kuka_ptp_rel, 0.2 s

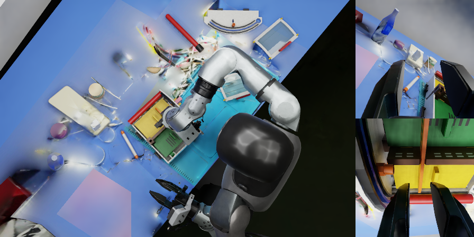R joints -105 -30 94 -12 -16 19 73, 269 -1 95, 29 -6 -96, 23 97 1, 20. L joints 33 46 -33 -25 -39 -59 18, 179 191 138, 100 5 6, 1 -87 49, 37. Camera 130 154 1206, 10 -15 -98, -84 -55 0

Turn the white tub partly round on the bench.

R: PTP_REL {A1 -1.08, A2 -1.91, A3 -1.98, A4 -2.23, A5 2.54, A6 -0.53, A7 1.60}
R: GRIP(20.2)
L: GRIP(37.7)
